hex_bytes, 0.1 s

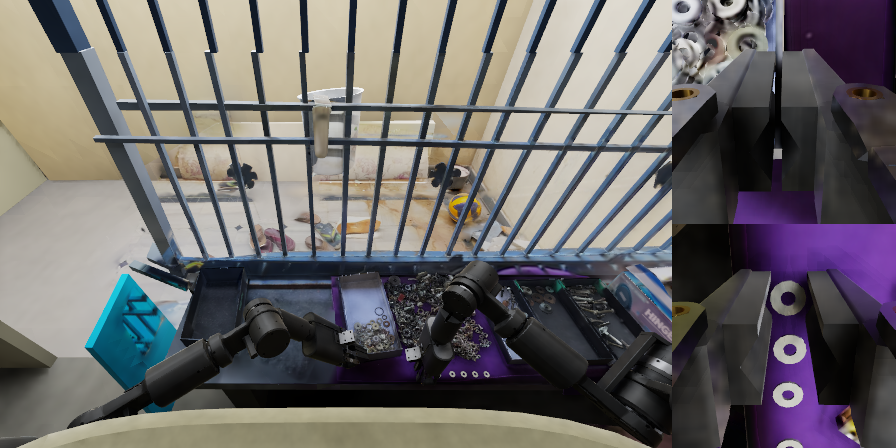R 222 794 289, 0 100 1, 0 -1 100, 14. L 69 770 323, 64 77 9, 13 0 -99, 3. Base. Camera 812, 0 68 73, 100 0 0

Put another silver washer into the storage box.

7FE80180B800800800D28800800800800800800FFF800800800
